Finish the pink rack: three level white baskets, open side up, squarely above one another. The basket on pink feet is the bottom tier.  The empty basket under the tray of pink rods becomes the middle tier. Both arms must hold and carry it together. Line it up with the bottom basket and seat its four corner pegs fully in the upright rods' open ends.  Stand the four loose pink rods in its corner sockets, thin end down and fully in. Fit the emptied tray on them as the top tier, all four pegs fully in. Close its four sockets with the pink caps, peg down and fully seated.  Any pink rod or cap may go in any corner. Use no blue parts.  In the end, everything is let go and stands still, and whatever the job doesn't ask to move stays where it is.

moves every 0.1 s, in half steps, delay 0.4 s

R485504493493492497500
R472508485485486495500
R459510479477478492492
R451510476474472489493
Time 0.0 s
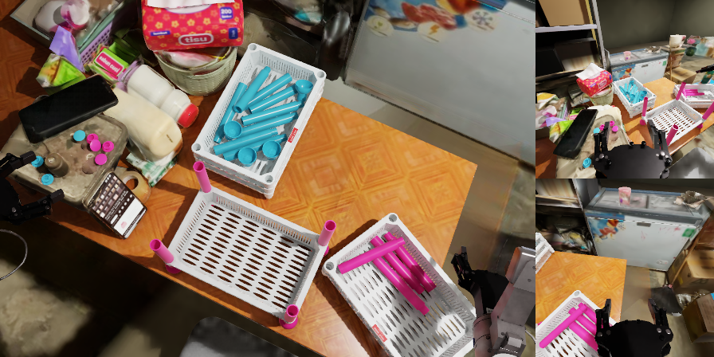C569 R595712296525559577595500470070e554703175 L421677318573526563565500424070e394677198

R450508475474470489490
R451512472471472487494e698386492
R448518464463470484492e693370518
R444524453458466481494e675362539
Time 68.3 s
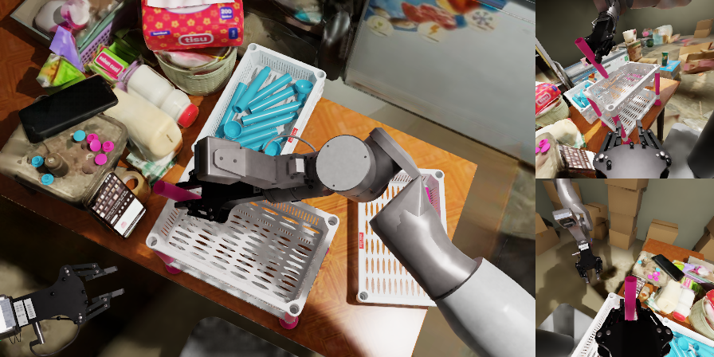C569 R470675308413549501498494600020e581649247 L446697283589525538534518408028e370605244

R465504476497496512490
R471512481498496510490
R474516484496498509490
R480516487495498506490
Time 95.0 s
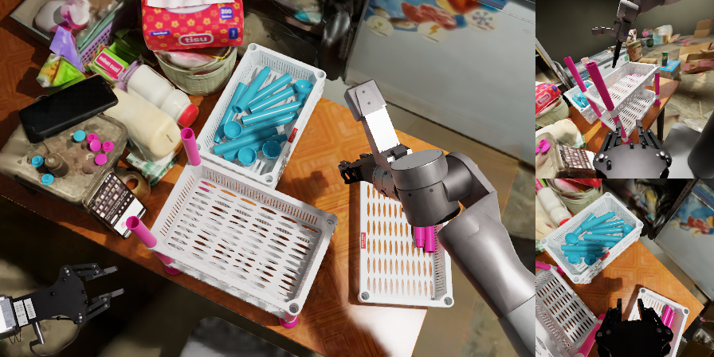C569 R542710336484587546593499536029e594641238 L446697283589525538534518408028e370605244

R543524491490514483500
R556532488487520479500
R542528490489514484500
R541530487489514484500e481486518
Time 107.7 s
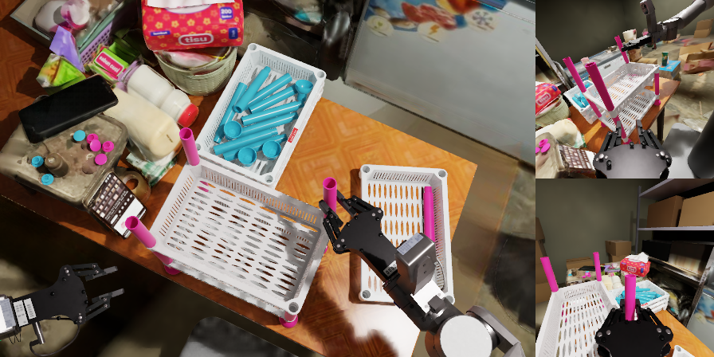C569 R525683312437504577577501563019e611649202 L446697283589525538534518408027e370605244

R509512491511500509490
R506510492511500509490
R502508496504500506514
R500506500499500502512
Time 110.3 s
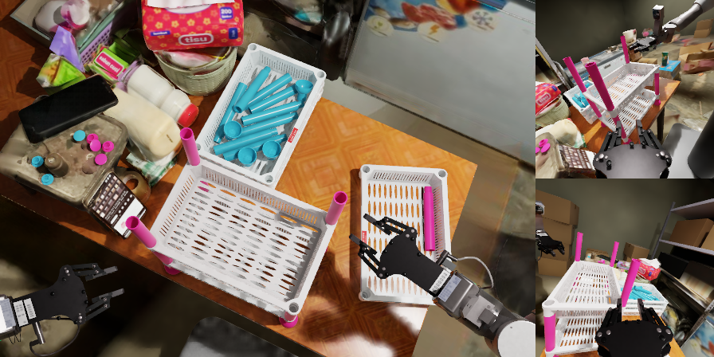C569 R538689302419505559556472578029e613647197 L446697283589525538534518408027e370605244

R526518505509480469500
R524520504509478469500
R524516504509478469500
R524518504510478467495
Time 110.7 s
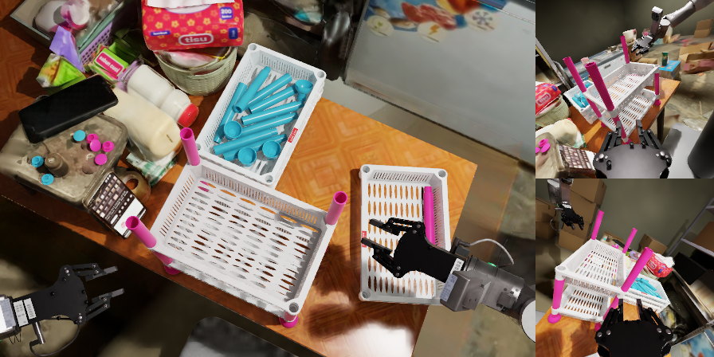C569 R542694302414521546534457584024e612645201 L446697283589525538534518408027e370605244

R524518504510478467495
R523518503509478469495
R523518503509478469500
R523520503510478467500
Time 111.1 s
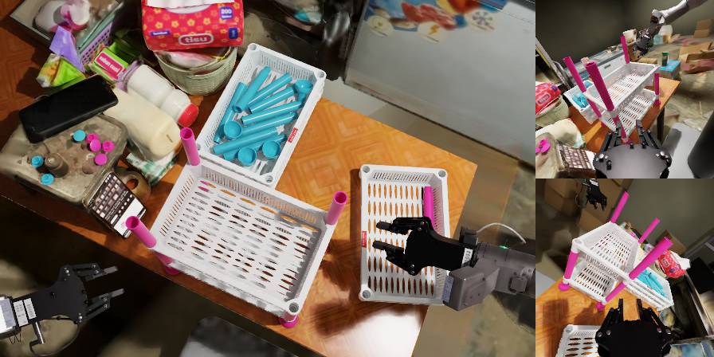C569 R547699302414538534509447584023e611644206 L446697283589525538534518408027e370605244

R523518503508478467500
R523518502508478468500
R523518502509478469500e494496517
R523520502509478469500e493500515
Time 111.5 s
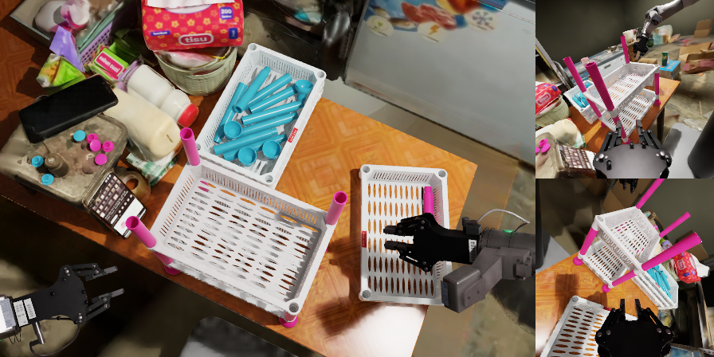C569 R552704302420556523483442580018e610641212 L446697283589525538534518408027e370605244

R520518504509478469500
R521520503509478469494
R521516503509478469494
R519516502509478469495
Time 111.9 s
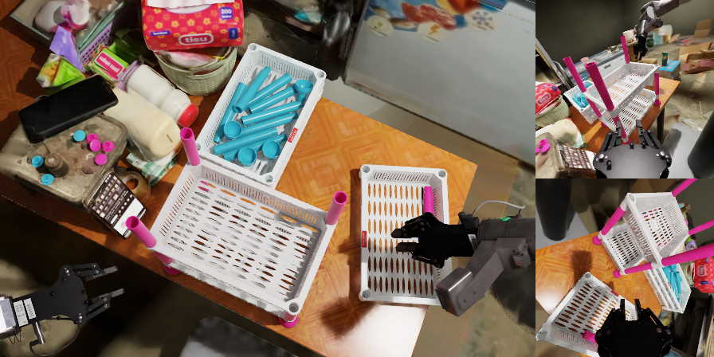C569 R557709302432572515457445571018e609639216 L446697283589525538534518408027e370605244

R517516501509478469500
R519516502509476469500
R519516502509476469500
R516516503509478469500
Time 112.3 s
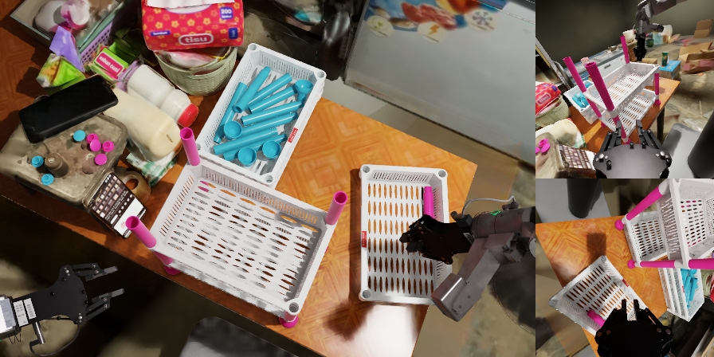C569 R562714302449585511435453560013e607638219 L446697283589525538534518408027e370605244

R516516503509478469500
R517516501509476469500
R520518500508478468500
R518520499507478470500
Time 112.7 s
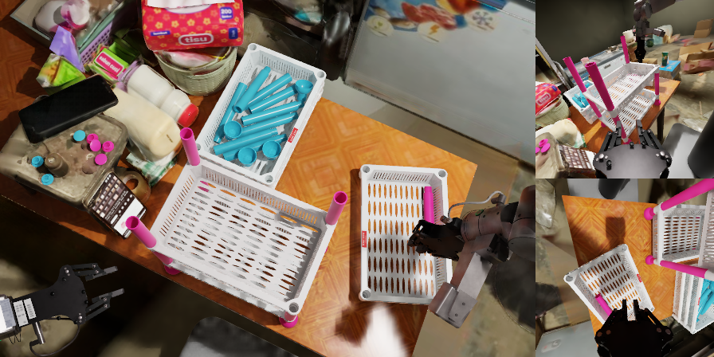C569 R567719302468594509417468545012e607637221 L446697283589525538534518408027e370605244

R518520499508476468500
R519522497508476468495
R517524497507478470495
R519524497507478470500
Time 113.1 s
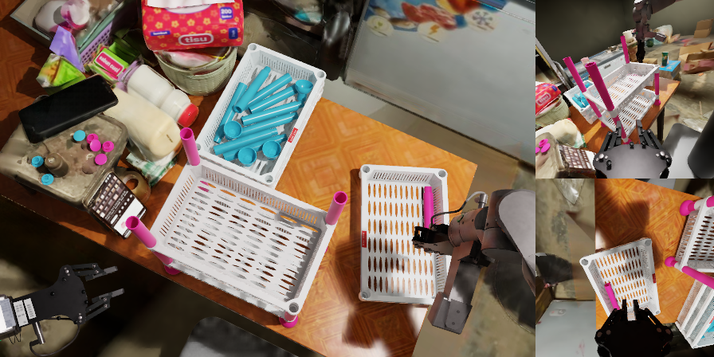C569 R572722302489599512405486529012e606637222 L446697283589525538534518408027e370605244

R519524497508478468500
R517524497508478468496
R516524494507476470500
R511528494505482478500
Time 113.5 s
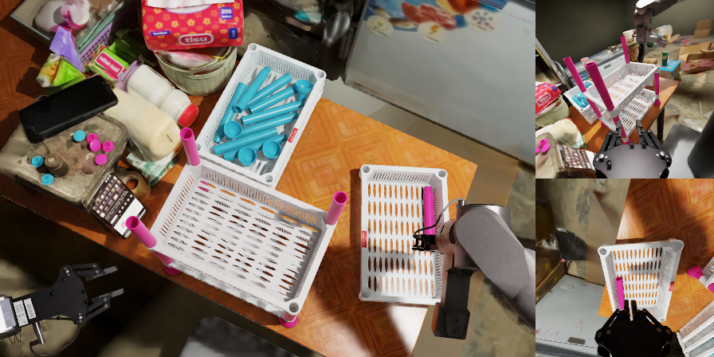C569 R577726303509598518401507513004e605638224 L446697283589525538534518408027e370605244

R505528494501492487500
R502524496501496494500
R504518500502496495500
R505516498501496494500
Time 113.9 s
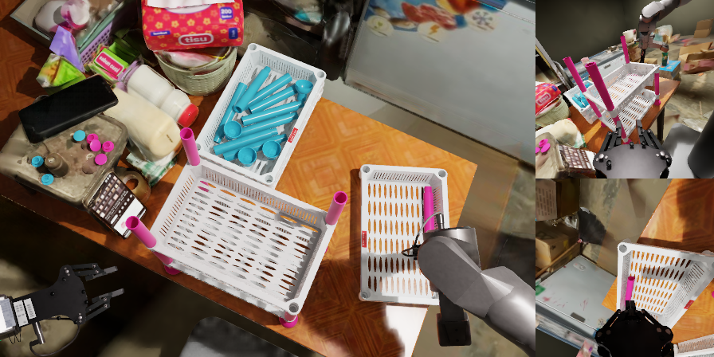C569 R581731303527593527404528499000e604640225 L446697283589525538534518408027e370605244

R503516497501496494500
R503516499501496494500
R503516497
R501510498
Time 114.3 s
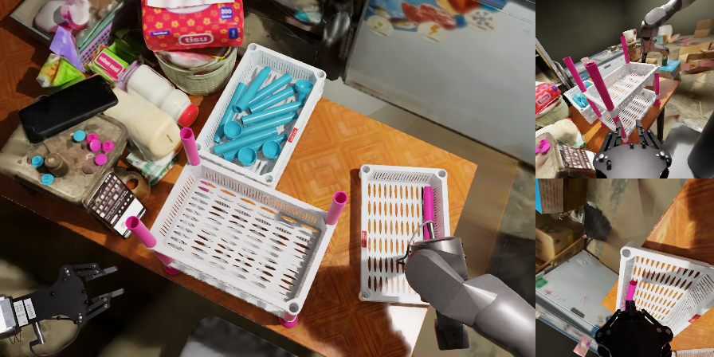C569 R582735303531591529406534495000e604642225 L446697283589525538534518408027e370605244

hold
hold
hold
R502518501501498498500
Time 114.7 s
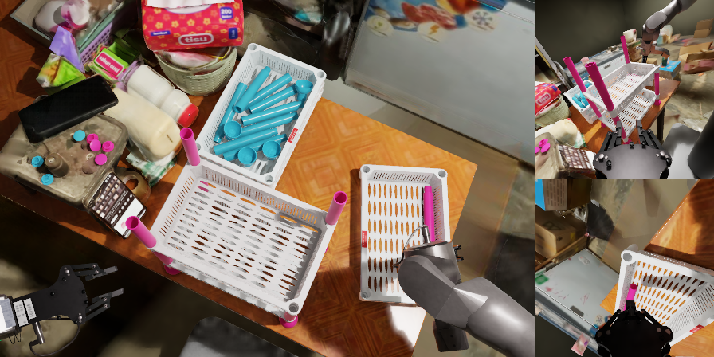C569 R583737303533589530407537493000e603643226 L446697283589525538534518408027e370605244

R502534501
R500546496
R499546497
R503550499
R506552501
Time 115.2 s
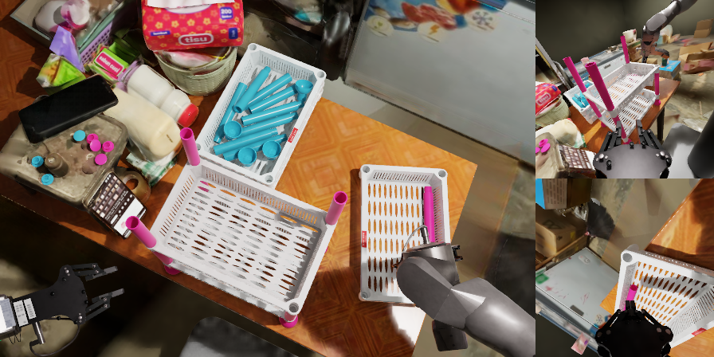C569 R583740303534589531408538493000e603644226 L446697283589525538534518408027e370605244

R508536508
R504520515
R498506523
R495502526
